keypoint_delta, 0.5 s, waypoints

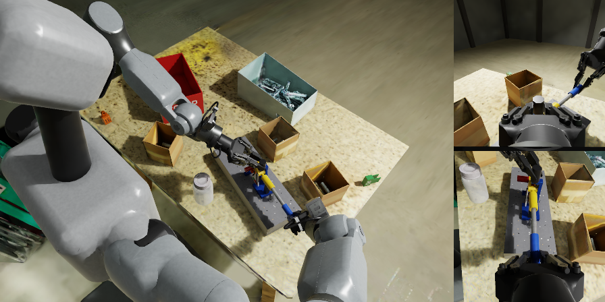R 200 923 466, -17 81 57, 87 -15 47, 19. L 117 870 619, 86 44 -25, -28 0 -96, 22. Camera 1045, 0 79 61, 100 0 0

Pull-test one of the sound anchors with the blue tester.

R493460516533517480499523463 L499502500506500520494500478
